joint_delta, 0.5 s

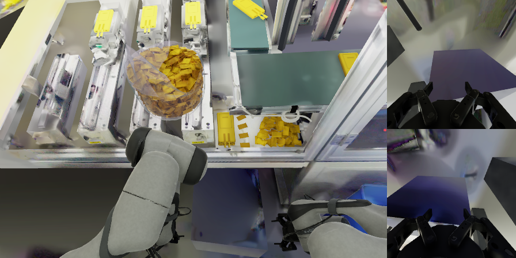R joints -72 89 18 -134 1 195 20, 222 -236 303, 11 52 -84, -99 3 -11, 88. L joints -21 80 15 -124 -131 120 32, 265 177 297, 15 -53 -84, 98 -1 18, 88. Camera 10 18 1558, 53 7 -85, -1 -100 -9

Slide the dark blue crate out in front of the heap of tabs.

R767470544609640498630500 L416482494630630709228500
